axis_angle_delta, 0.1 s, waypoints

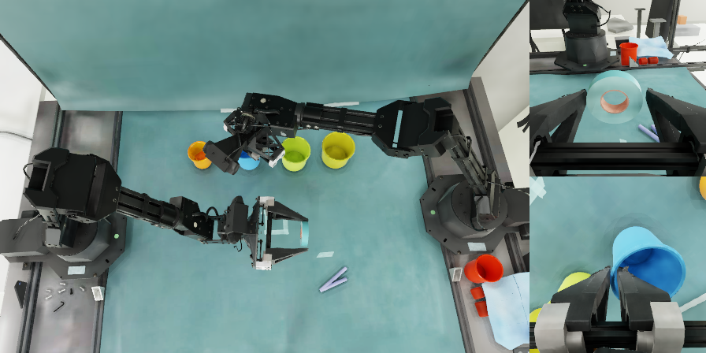R 165 36 105, -2 1 -100, 70 71 -1, 5. L -54 -52 153, -11 -99 -1, -99 11 0, 58. Camera -240 20 976, 37 0 -93, -6 -100 -2

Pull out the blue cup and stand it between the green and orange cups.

right rotation: 0.21 -0.79 -0.57 0.5; gripper: 0.0
left position: 0.5 -0.2 0.7; rotation: -0.95 -0.01 0.32 1.3; gripper: 1.8
